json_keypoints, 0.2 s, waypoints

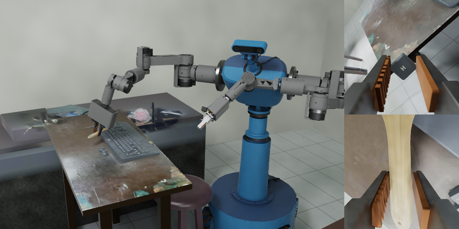R 644 -643 61, 3 -34 -94, 7 94 -34, 19. L 622 -114 176, 57 -51 -64, -82 -25 -52, 21. Base. Camera 2054 422 784, -85 -40 -34, -42 91 0
{"right": {"points": [640.3, -602.5, 173.9, 642.5, -661.4, 67.6, 645.3, -624.9, 54.6]}, "left": {"points": [553.2, -52.8, 253.1, 604.6, -119.4, 165.1, 638.5, -109.0, 186.7]}, "base": [0.0, 0.0, 0.000]}

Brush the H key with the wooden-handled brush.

{"right": {"points": [632.6, -623.8, 171.0, 632.8, -684.2, 65.9, 632.0, -651.4, 52.9]}, "left": {"points": [553.3, -53.2, 253.2, 606.2, -119.1, 166.1, 636.8, -109.7, 185.6]}}
